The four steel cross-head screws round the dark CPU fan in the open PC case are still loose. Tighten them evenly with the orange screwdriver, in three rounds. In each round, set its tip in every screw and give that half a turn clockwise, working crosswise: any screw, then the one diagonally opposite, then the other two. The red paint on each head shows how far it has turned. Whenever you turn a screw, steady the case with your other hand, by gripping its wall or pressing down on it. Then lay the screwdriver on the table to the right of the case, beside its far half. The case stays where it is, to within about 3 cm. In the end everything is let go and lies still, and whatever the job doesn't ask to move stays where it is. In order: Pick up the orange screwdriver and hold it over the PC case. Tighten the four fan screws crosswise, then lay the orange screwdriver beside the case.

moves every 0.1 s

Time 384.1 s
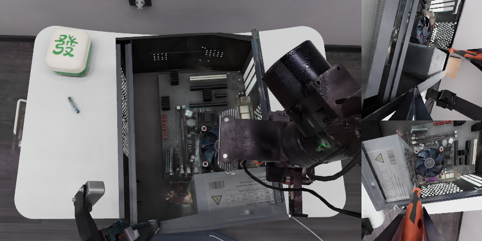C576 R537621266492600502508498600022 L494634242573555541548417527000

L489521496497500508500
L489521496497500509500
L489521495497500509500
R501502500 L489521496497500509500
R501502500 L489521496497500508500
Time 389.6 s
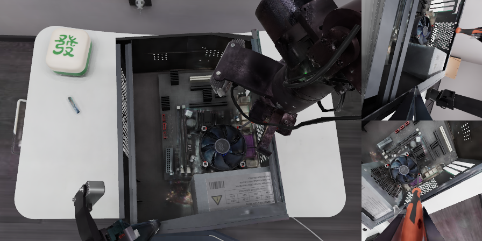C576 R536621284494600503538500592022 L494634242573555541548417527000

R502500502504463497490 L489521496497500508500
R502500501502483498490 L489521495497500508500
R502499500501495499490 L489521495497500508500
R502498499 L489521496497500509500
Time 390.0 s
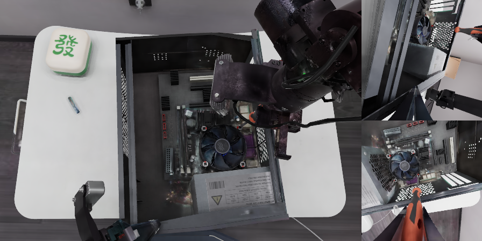C576 R536621284494600504516497599022 L494634242573555541548416527000

R502498499 L489521496497500509500
R502497500 L489521496497500509500
R501497500 L489521495497500509500
R501498499 L489521496497500508500
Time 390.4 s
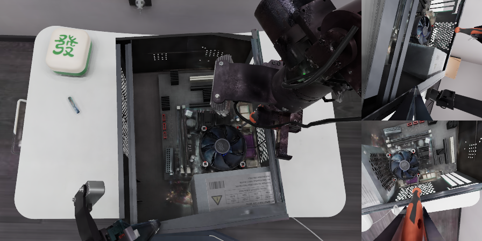C576 R537621284494600504516497599022 L494634242573555541548417527000

L488521496497500508500
L489521495497500508500
L489521495497500509500
L489521496497500509500
R499501500 L488521496497500509500
R498501500 L489521496497500509500
R498501500 L489521496497500509500
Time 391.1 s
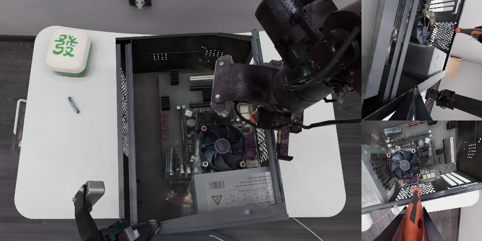C576 R537621284494600504515497599022 L494634242573555541548417527000

R499502501 L489520496497500508500
R499502501 L489521495497500508500
R499502501 L489521495497500509500
R499502501 L489521496497500509500
R499503501 L488521496497500509500
R500502500 L489521495497500508500
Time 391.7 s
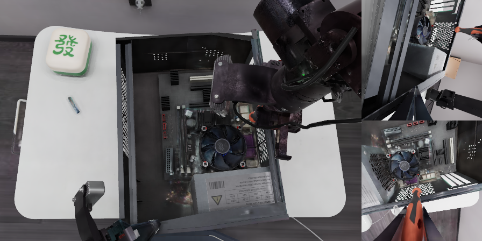C576 R536621284494600504515497599022 L494634242573555541548417527000

R500502500 L489521495497500508500
L489521496497500508500
L489521496497500509500
L489521495497500509500
R500501500 L489521495497500509500
R500502500 L489521496497500509500
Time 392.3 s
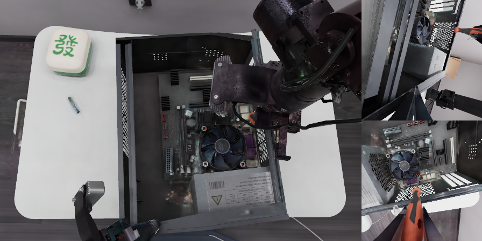C576 R536622284494600504515497599022 L494634242573555541548416527000

L488521496497500508500
R500502500 L489521496497500508500
R500502500 L489521496496500509500
R500503500 L489521496496500509500
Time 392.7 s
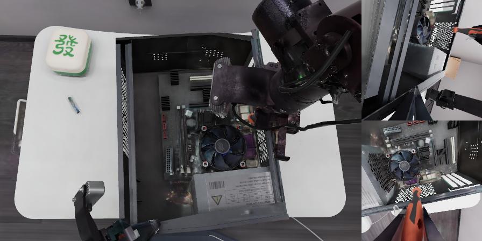C576 R536623284495600504515497599022 L494634242573555541548417527000

R500504501 L489521495497500509500
R500502501 L489521495497500508500
R499502501 L488521496497500508500
R499502501 L489521496497500508500
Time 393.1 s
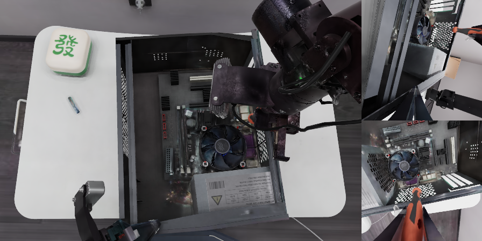C576 R536623284495600504515497599022 L494634242573555541548416527000

R500502501 L489521495497500509500
R499502501 L489521495497500509500
R499502501 L488521496497500509500
R500502501 L489520496497500508500
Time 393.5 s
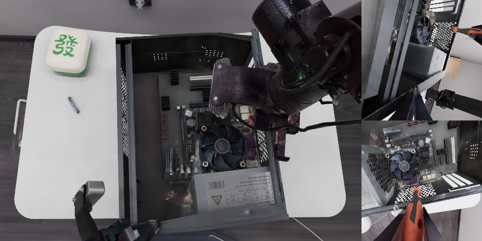C576 R536623284494600504515497599022 L494634242573555541548416527000

R500502501 L489520496497500508500
R499502501499521501490 L489520496497500508500
R499502500497542503490 L489521495497500509500
R499502500496558504490 L489521495497500509500
R499502500496565504490 L488521496497500509500
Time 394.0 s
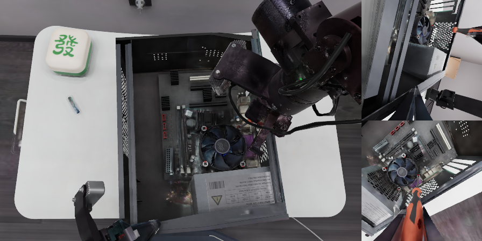C576 R536623284494600504561500579022 L494634242573555541548416527000

R499502500495567504490 L489520496497500508500
R499502501495568504490 L489520496497500508500
R499502501495568504490 L489520496497500508500
R499502501495567504490 L489521496497500509500
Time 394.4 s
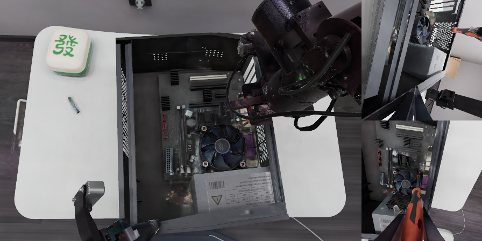C576 R536623283493600504599507509022 L494634242573555541548416527000

R499502501495567504490 L489521495497500509500
R499502501495568504490 L489521495497500509500
R499501501495568504490 L489521496497500508500
R499502500495568504490 L488521496497500508500
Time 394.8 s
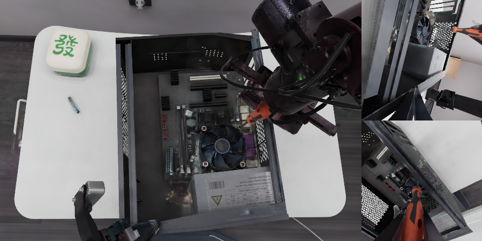C576 R535623283492600505574509433022 L494634242573555541548416527000

R499502500495568505490 L489521495496500508500
R500502500495567505490 L489521495496500509500
R499502501495562504490 L489520496497500509500
R499502501495558504490 L489520496497500508500
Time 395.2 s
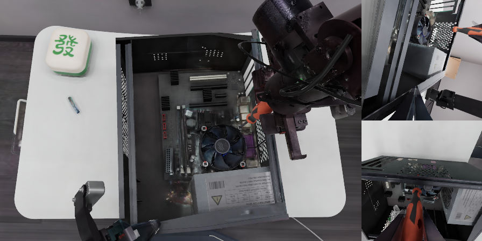C576 R534623283492599506504507400022 L494634242573555541548417527000

R499498500497537502490 L489520496497500508500
R499495500498517501490 L489521495497501509500
R500492499499505500490 L489521495497500509500
R501490498 L489521496497500508500
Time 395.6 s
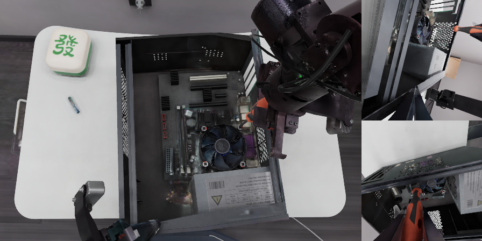C576 R534622284492599506481505402022 L494634242573555541548416527000

R501490498501484499490 L489520496497500508500
R501491497502466498490 L489521496497500509500
R499493495502454497490 L489521495497500509500
R498495493502450497490 L489521495497500509500
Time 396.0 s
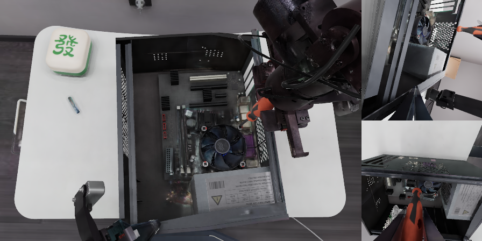C576 R534620283491599506520507402022 L494634242573555541548417527000

R494497489503444496490 L488521496497500508500
R491498486504438496490 L488521496497500508500
R488498483504435496490 L489521495497501509500
R487497483505435497490 L489520496497500509500
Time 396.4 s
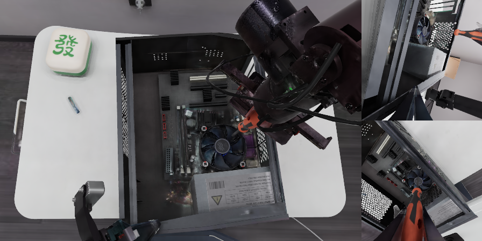C576 R530620278491600503582509444022 L494634242573555541548416527000

R485497481505436497490 L489520496497500508500
R484496481505436498490 L489520496497500508500
R484497482505436498490 L489521496497500509500
R485497483505436498490 L489521495497500509500
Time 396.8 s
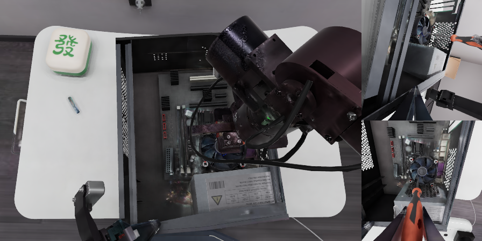C576 R524620271492600501598508520022 L494634242573555541548416527000

R487497485505436498490 L489520496497500509500
R488496486506436498490 L488521496497500509500
R492498491506435498490 L489521496497500508500
R495499494506435498490 L489521496497500508500
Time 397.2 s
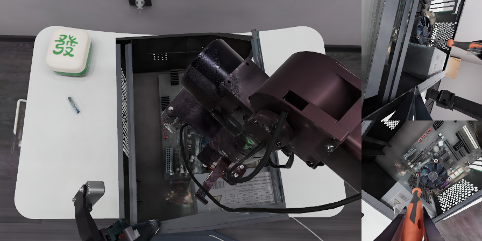C576 R520621267493600501554503584022 L494634242573555541548417527000

R499500499506440498490 L489521495497500508500
R500500500505445499490 L489521495497500509500
R501500501503466500490 L489521496497500509500
R501499500502484500490 L488521496497500509500
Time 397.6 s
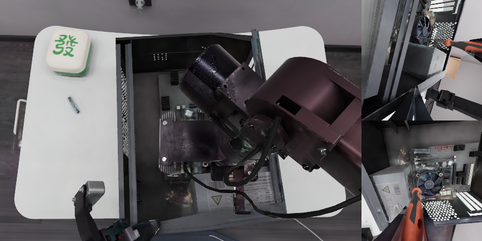C576 R519622267494600502500498600022 L494634242573555541548417527000

R500497499501496501490 L489521495497500508500
R500496499 L489521496497500508500
R501497499 L489521496497500509500
R501497499 L489521496497500509500
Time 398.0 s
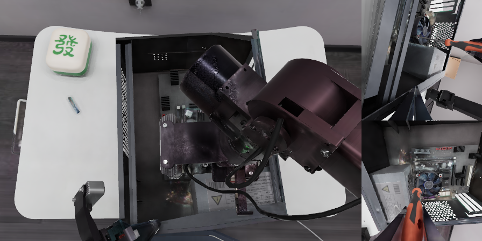C576 R519622267493600502499498600022 L494634242573555541548416527000

R500498499 L489521496497500509500
L488521495497500508500
L489521496497500508500
L489521496497500509500
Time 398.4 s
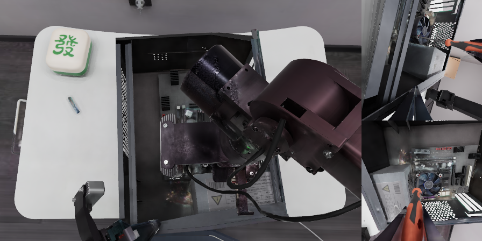C576 R519621267493600502499498600022 L494634242573555541548416527000

L489520496497500509500
L488521495497500509500
L489521495497500509500
L489521496497500508500
R499500500 L489520496497500508500
R498501500 L489521495497501508500
L489521495497500509500
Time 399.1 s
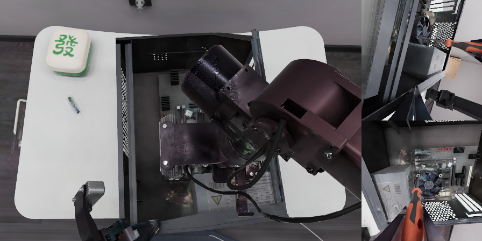C576 R519621267493600502498498600022 L494634242573555541548416527000

L489521495497500509500
L488521496497500509500
R499502500 L489520496497500508500
R499502500 L489520496497501508500
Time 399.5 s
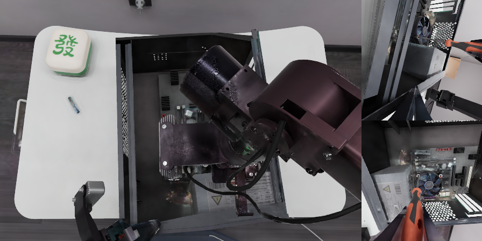C576 R519621267492600502498497600022 L494634242573555541548416527000

R500503500 L489520496497500508500
R500503500 L489521495497500509500
R500502500 L489521496497500509500
L488521496497500509500
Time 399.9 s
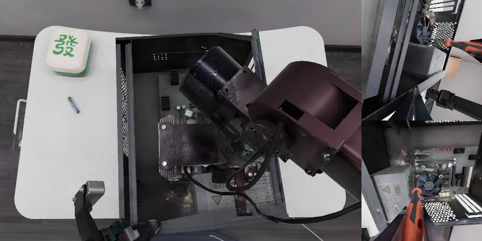C576 R519622267492600502498497600022 L494634242573555541548416527000

R500502500 L489521495497500509500
R500502500 L489521496497500508500
R501502500 L489520496497500508500
L489521495497500509500
R500502500 L489521495497500509500
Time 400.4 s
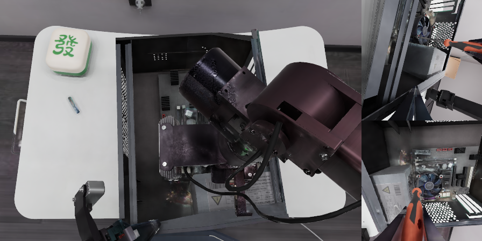C576 R519622267493600502498498600022 L494634242573555541548416527000

R500502500 L489521496497500508500
R500503500 L489520496497500508500
R500504501 L489521496497500509500
R500504501 L489521495497500509500
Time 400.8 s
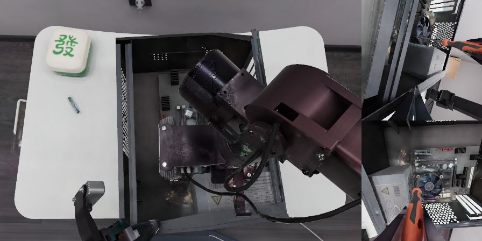C576 R519623267493600502498498600022 L494634242573555541548416527000

R500503501 L489521495497500509500
R500502501 L488521496497500509500
R500502501 L488521496497500508500
R500502501 L489520496497500508500
R500502501 L489520496497500508500
R500502501 L489520496497500509500
R500502500 L489521496497500509500
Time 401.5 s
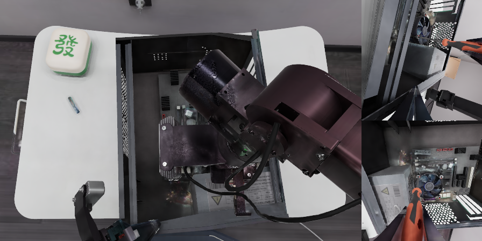C576 R519623267492600502498498600022 L494634242573555541548416527000

L489520496497500508500
R500502501 L489520496497500508500
R500502501 L489521495497500509500
R500502500498521500490 L489521495497500509500
R499502500496542501490 L488521496497500508500
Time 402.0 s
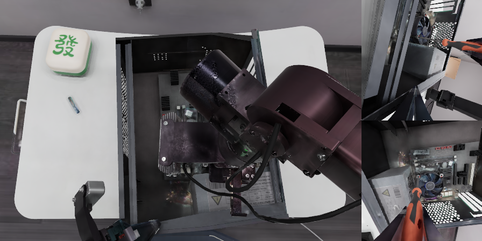C576 R519623267492600502513499599022 L494634242573555541548416527000

R500502500494558501490 L489520496497500508500
R500502500494564502490 L489521495497500509500
R499502500494567502490 L489520496497500509500
R499502500494568502490 L489520496497500508500
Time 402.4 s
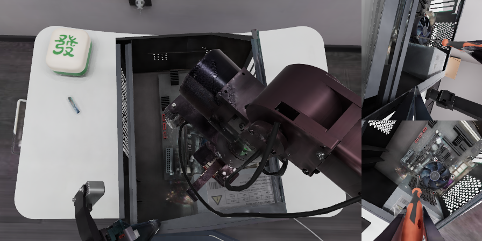C576 R519623266491600502578506562022 L494634242573555541548416527000

R499502500494568502490 L489520496497500508500
R500502500494568502490 L489521496497500508500
R500502500494568502490 L489521495497500509500
R499502500494568502490 L489521495497500509500
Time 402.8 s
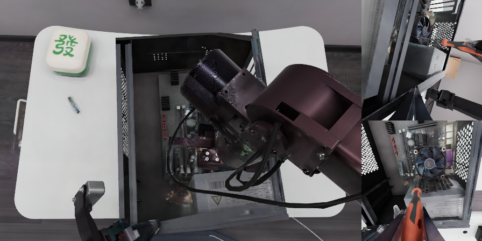C576 R518623265490600502598510483022 L494634242573555541548416527000

R499502500494568502490 L489521496497500509500
R499502500494568502490 L489520496497500508500
R499502500494567502490 L489521495496500508500
R499502500494567502490 L489521496496500508500
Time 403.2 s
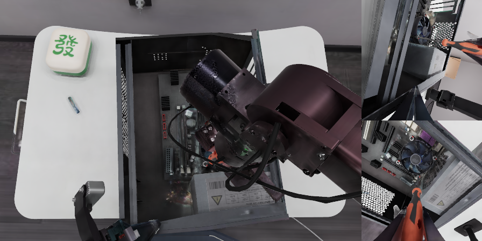C576 R518623265490599503553508415022 L494634242573555541548416527000

R499502500494562502490 L489521495496500508500
R500502500494558502490 L489521495497500509500
R500499500496536501490 L488521496497500509500
R500495500498517500490 L488521496497500509500
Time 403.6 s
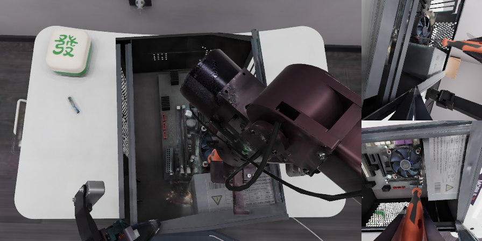C576 R517623266490599503497503400022 L494634242573555541548417527000

R500492499499505500490 L489520496497500508500
R501490498 L489520496497500508500
R501490498502483499490 L489520496497500508500
R502491498503466498490 L489521495497500509500
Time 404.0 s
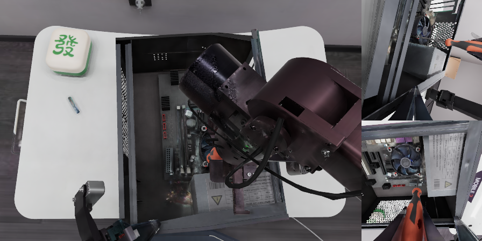C576 R517621266489599503506503400022 L494634242573555541548417527000

R503493500505455497490 L489521495497500509500
R503496502505452497490 L488521496497500509500
R504498507505447497490 L489520496497500508500
R504498512506442496490 L489520496497500508500
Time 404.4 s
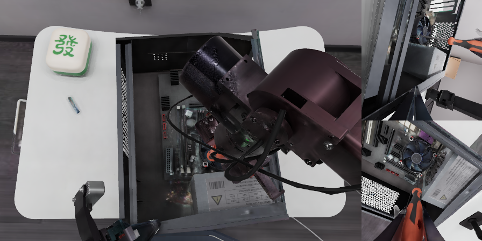C576 R517620267489599502562508422022 L494634242573555541548417527000

R503498515506439496490 L489520496497500508500
R503498516506438496490 L489521495497500509500
R505498518506438496490 L489521495497500509500
R505498519506439496490 L488521496497500509500
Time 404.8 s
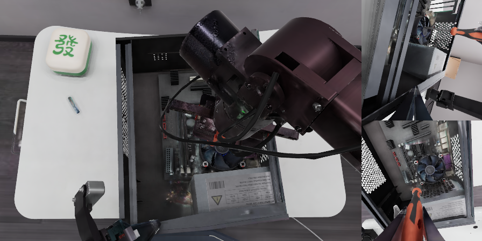C576 R518620274490600501598510485022 L494634242573555541548417527000

R504498519506439497490 L489521496497500508500
R504498518506438496490 L489520496497500508500
R503497516506438496490 L489520496497500508500
R503497514506438496490 L489521495497501509500
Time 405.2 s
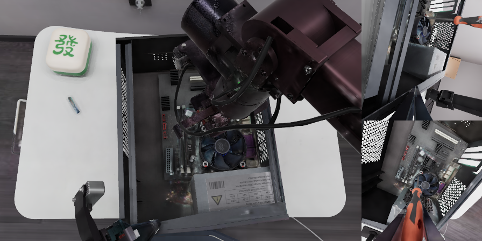C576 R518620281492600501582506557022 L494634242573555541548416527000

R504499510506438497490 L489521495497501509500
R504501507506438496490 L489521495497500508500
R502501504506443497490 L489520496497500508500
R501501502505447497490 L489521496497500509500
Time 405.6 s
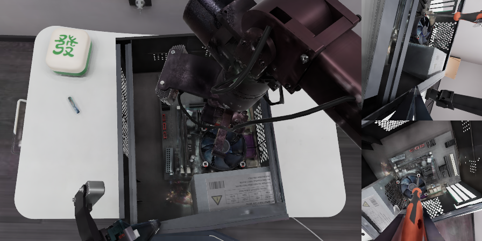C576 R519621284493600502524499597022 L494634242573555541548416527000

R501501501503467498490 L489521495497500509500
R501500501502485499490 L489521496497500509500
R501500501501496499490 L488521496497500509500
L488521495497500508500
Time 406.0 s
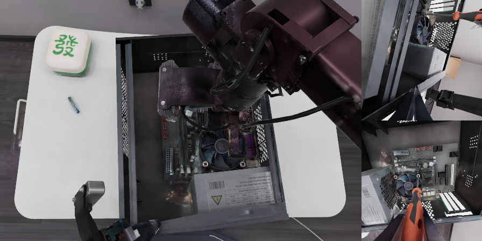C576 R519622284493600503504498600022 L494634242573555541548416527000

R501498500 L489521495497500508500
R501498500 L489520496497500508500
R501498500 L489520496497500509500
R501498499 L489521496497500509500
